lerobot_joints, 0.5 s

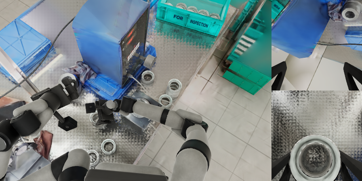R joints -40 12 -72 -95 8 34 -44, 326 192 43, -20 60 -77, 95 30 -2, 69. L joints 41 74 126 -140 31 -35 -91, 281 238 446, 78 -4 -62, -29 86 -42, 89. Camera -38 -20 1115, 44 3 -90, 7 -100 1
{"right_j1.pos": -40.2, "right_j2.pos": 12.0, "right_j3.pos": -72.0, "right_j4.pos": -94.9, "right_j5.pos": 8.5, "right_j6.pos": 33.9, "right_j7.pos": -43.9, "right_grip.pos": 77, "left_j1.pos": 40.6, "left_j2.pos": 73.7, "left_j3.pos": 125.6, "left_j4.pos": -139.5, "left_j5.pos": 31.4, "left_j6.pos": -35.5, "left_j7.pos": -90.6, "left_grip.pos": 99}

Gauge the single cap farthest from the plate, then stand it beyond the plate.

{"right_j1.pos": -38.5, "right_j2.pos": 10.6, "right_j3.pos": -72.4, "right_j4.pos": -92.0, "right_j5.pos": 6.9, "right_j6.pos": 31.4, "right_j7.pos": -43.1, "right_grip.pos": 31, "left_j1.pos": 40.6, "left_j2.pos": 73.7, "left_j3.pos": 125.6, "left_j4.pos": -139.5, "left_j5.pos": 31.4, "left_j6.pos": -35.5, "left_j7.pos": -90.6, "left_grip.pos": 99}
